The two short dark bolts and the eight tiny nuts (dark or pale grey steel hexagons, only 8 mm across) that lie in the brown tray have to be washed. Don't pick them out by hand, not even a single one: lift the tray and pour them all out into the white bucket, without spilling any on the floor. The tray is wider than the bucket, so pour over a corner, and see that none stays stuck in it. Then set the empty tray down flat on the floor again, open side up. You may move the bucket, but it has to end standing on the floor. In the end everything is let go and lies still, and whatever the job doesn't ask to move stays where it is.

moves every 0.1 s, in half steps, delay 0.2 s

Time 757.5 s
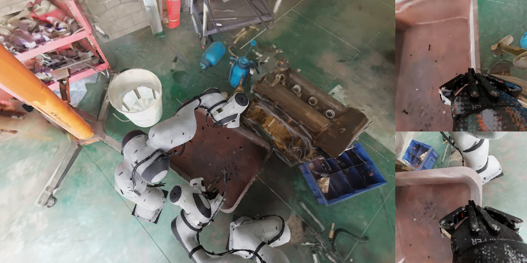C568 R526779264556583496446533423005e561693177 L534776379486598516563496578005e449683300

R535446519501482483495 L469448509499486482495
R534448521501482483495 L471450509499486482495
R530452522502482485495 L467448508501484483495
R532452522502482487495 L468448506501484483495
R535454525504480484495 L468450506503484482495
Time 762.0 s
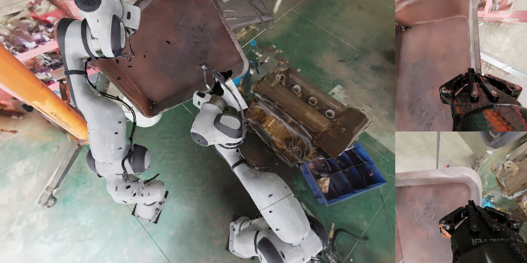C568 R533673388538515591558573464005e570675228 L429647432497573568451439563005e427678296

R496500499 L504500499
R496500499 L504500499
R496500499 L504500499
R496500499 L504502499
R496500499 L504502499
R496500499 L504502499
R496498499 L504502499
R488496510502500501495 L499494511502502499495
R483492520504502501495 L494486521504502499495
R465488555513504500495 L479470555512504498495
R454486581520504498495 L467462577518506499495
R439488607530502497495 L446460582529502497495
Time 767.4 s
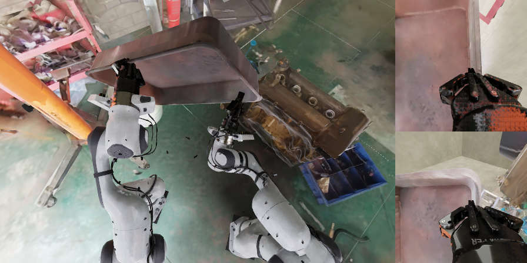C568 R548682366533450580559577523005e579678213 L443637377494510599449414505005e443700219

R563538386455512503495 L585582505454512500495
R552538375461516504495 L582590494460518500495
R545536369467518502495 L580590488466520498495
R529536363473522502495 L576586483472524498495
R518540363476524503495e505610408 L574588481475524499495
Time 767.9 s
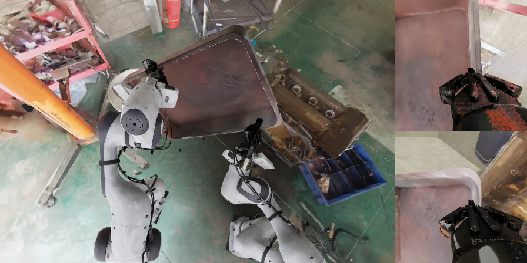C568 R566692338544486589558580483005e596697179 L464655379505549587453424545005e439693227

R496546363480528504495e498592434 L568588483479528500495
R484548365481530506495 L564588484480530502495
R464554369483530507495 L559588486483532505495
R452558372485530511495 L557586487483532507495
R436562381485532513495 L558584491484534509495
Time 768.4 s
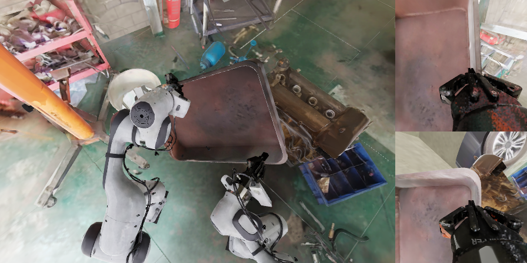C568 R570705304565504576549575454005e598720160 L482677374523565572469435569005e430691228

R425566391486534515495 L555584496485534511495
R410574406486536521495 L557586503484536517495
R405578416485536526495 L560588505484536522495
R398586435485536532495 L561594508484534528495
R396592446487534533495 L564596510485532534495
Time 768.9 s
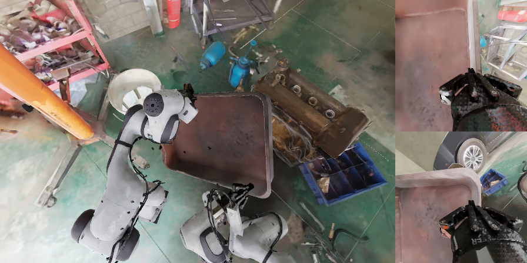C568 R555723275583523551522571433005e586713161 L497699372533578553501443582005e423686236

R396602461488532537495 L566604509486532538495
R400604466491532538495 L568612504489532539495
R407608476493530540495e422484526 L571616499490528536495
R416610484495528537495 L572618497492526536495
R431608494497526537495 L574620494494524535495
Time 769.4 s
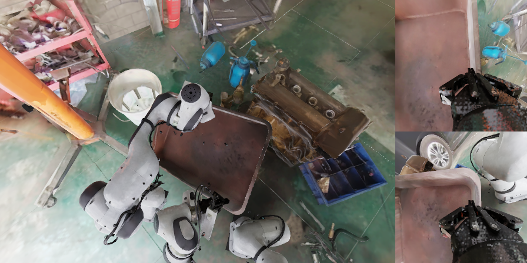C568 R532749262582554521478563425005e562703167 L513726374519592535542460582005e429678256

R439604498497524537495 L575622494495522533495
R449598505496522535495 L574622494495520531495
R455594510497520532495 L570622495494520529495
R465590515497518530495 L566624498494518529495
R469588516497518530495 L560626498494514529495
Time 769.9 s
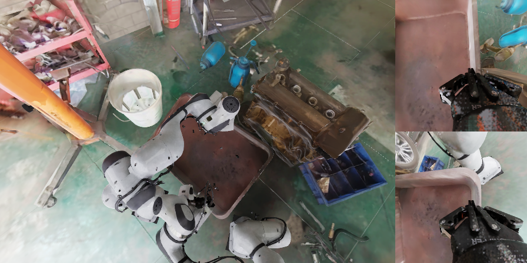C568 R518775260565576501445548432005e552700172 L532758373498596529569480570005e440678280

R476588518497516530495 L554628498494512529495
R481588520496514528495 L549628502494510527495
R488590521496510528495 L539626505496506526495
R494594521498508528495 L535626504498504526495
R495588518501506523495 L525608505498502521495
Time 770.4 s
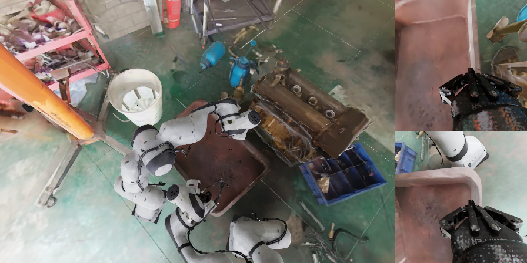C568 R514797263544589490427530439005e548697177 L547791373479594526580501560005e456690309

R496578516501504518495 L518590505499500517495
R491560513502504514495 L506564505500500513495
R492552509502504512495 L502552501501500510495
R492542507500504508495 L500538500500500506495
R492538507500502506495 L500536500499498504495
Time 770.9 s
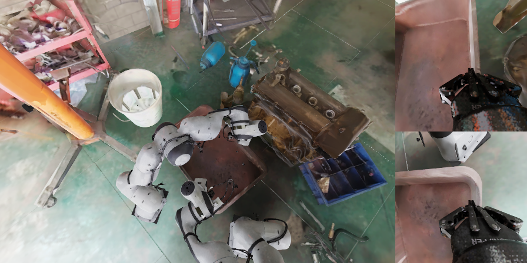C568 R515816266531594489421518441005e546693183 L553817375467591526581513558005e472707321

R490530507500502506495 L498532501
R487526506502502506495 L498530499
R489518504 L499518496
R489512504 L497512497499500502495
R489506504 L497506497
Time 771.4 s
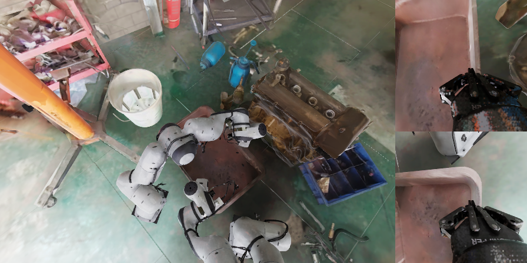C568 R516824267529595488421516441005e543691188 L553824375465590526580514558005e475711323

R489504504 L497504497
R489502504 L497502497
R489502504 L495500497
R490500503 L495500497
R494500502 L497500497
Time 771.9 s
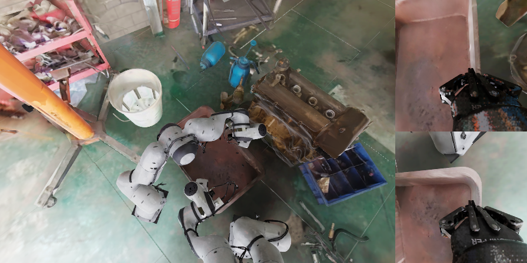C568 R516825267528595489421516441005e542691189 L554825375465590526580515557005e475712323

hold
hold
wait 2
R501502502500500500540 L499502498500498500540
R501502502500500500540 L498504499500498500540
R501500502500500500540 L499502498501500502540
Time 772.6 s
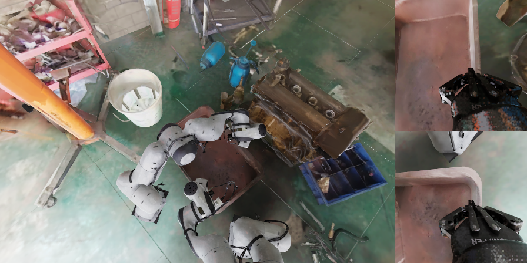C568 R514826267527596489420516442005e542691189 L553825375464590526580515558005e476712323

R501498496500500500540 L501500502502502499540
R499492496500500500540 L504494501502500499540
R498484499500500500540 L507488502502500499540
R489456505500500500540 L517464493500500500540
R481432508499500498536 L526442484500502500538
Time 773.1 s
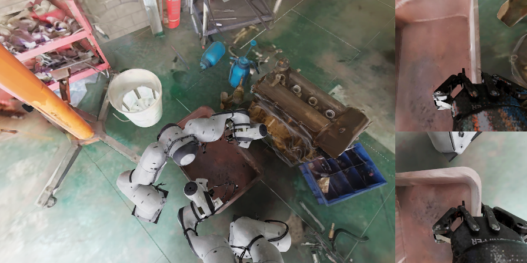C568 R514825267527596489420515442048e542691189 L553824374463589526580516558045e476712322

R472416504499500498526 L526424475500500500530
R470416499499500498517 L520426471500500500521
R474436498500500500508 L509450476499500498512
R480454496 L504466484
R493484498 L498490494
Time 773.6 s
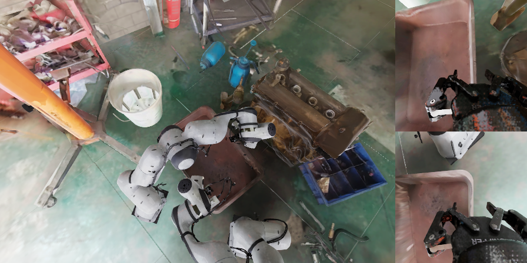C568 R508808268527596489420516442088e546693183 L559808369463589526580516558085e476708317

R499494498
L499508502
L501506504
L503504503
hold
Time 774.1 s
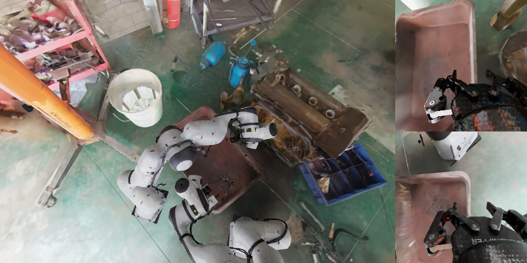C568 R506804268527596489420516442088e547694181 L559805367464589526580516558087e475705316

hold
hold
hold
hold
hold
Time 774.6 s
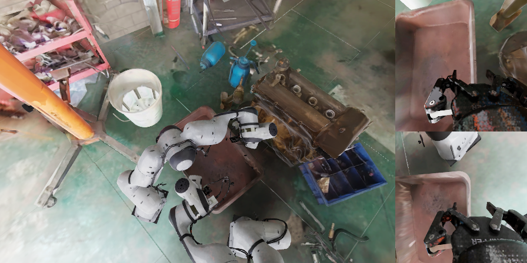C568 R506804268527596489420516442088e547694181 L559805367464590526580515558087e475706316

hold
hold
hold
hold
hold
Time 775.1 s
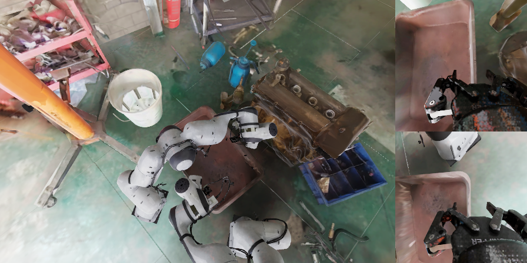C568 R506804268527596489420516442088e547694181 L559805367464590526580515558087e475706316

hold
hold
hold
hold
hold
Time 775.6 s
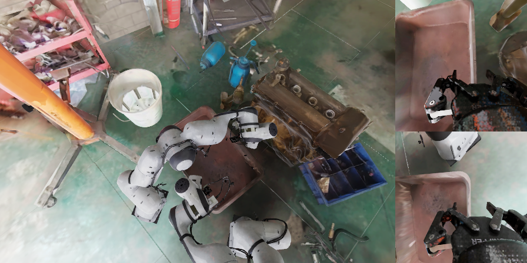C568 R506804268527596489420516442088e547694181 L559805367464590526580515558087e475706316

done
